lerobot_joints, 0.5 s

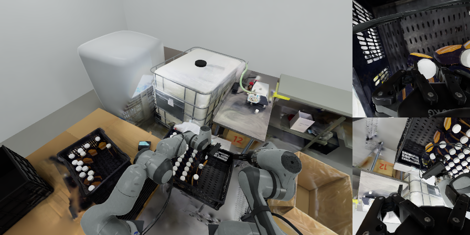R joints -3 -64 -7 -161 -2 126 -5, 349 -358 498, 50 2 -87, 1 100 2, 87. L joints -30 57 -18 -72 3 127 -91, 529 -230 125, -14 -16 -98, -77 64 0, 36. Camera -44 22 1228, 68 1 -73, 4 -100 3
{"right_j1.pos": -3.3, "right_j2.pos": -64.1, "right_j3.pos": -7.4, "right_j4.pos": -161.1, "right_j5.pos": -2.1, "right_j6.pos": 126.3, "right_j7.pos": -5.5, "right_grip.pos": 99, "left_j1.pos": -29.9, "left_j2.pos": 56.8, "left_j3.pos": -17.7, "left_j4.pos": -72.3, "left_j5.pos": 3.2, "left_j6.pos": 127.5, "left_j7.pos": -91.0, "left_grip.pos": 41}

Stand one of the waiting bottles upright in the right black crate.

{"right_j1.pos": -3.3, "right_j2.pos": -64.1, "right_j3.pos": -7.4, "right_j4.pos": -161.1, "right_j5.pos": -2.1, "right_j6.pos": 126.3, "right_j7.pos": -5.5, "right_grip.pos": 99, "left_j1.pos": -29.9, "left_j2.pos": 56.8, "left_j3.pos": -17.7, "left_j4.pos": -72.2, "left_j5.pos": 3.2, "left_j6.pos": 127.5, "left_j7.pos": -91.0, "left_grip.pos": 68}
